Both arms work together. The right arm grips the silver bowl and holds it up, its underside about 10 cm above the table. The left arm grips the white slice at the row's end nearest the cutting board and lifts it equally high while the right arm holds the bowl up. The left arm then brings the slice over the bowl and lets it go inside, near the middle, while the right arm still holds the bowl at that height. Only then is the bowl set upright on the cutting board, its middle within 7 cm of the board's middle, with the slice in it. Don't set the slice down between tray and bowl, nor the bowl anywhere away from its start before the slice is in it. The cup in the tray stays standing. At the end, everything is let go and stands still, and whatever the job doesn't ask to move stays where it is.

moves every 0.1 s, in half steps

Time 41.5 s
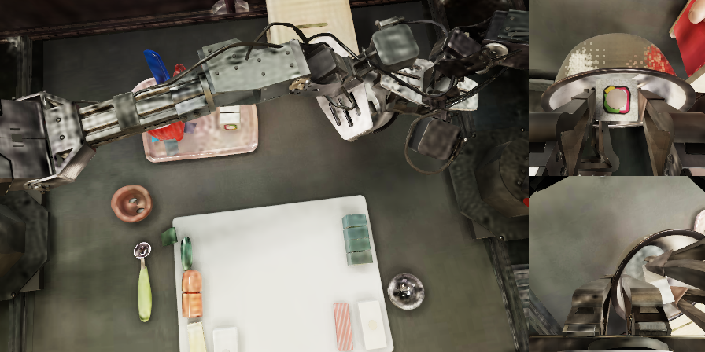C576 R548652318475597504596525487005 L537648321556580520467499594037

L507506505
L505500505
L505502505
L506502503497498495514
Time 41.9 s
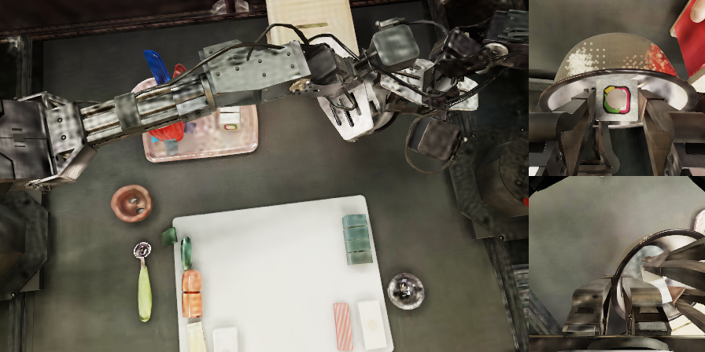C576 R548652318475597504596525487005 L538648321556580520467499594038

L503504505496498497513
L501502504498498498510
L501500504
hold
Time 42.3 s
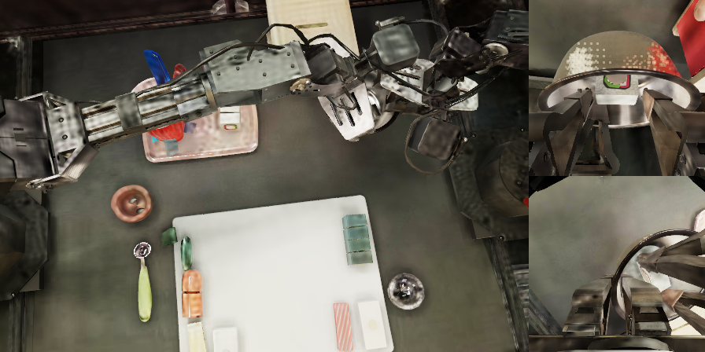C576 R548652318475597504596525487005 L538649321557579520467500594048

hold
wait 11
L491484495
L481468491
L458430468
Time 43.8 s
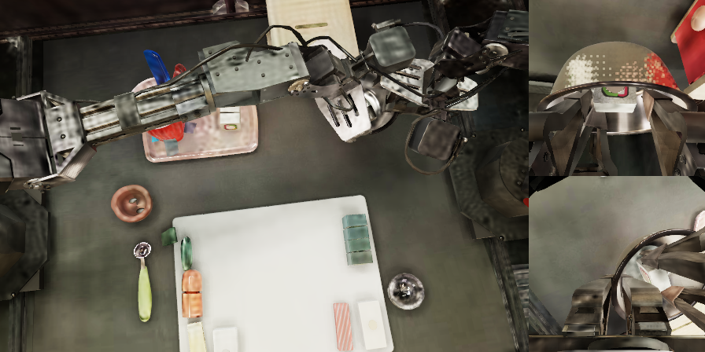C576 R548652318475597504596525487005 L537650321556581519466501594048

L437398445
L421394416503502494500
L411408401503502494500
R491500479 L405432386503504496500
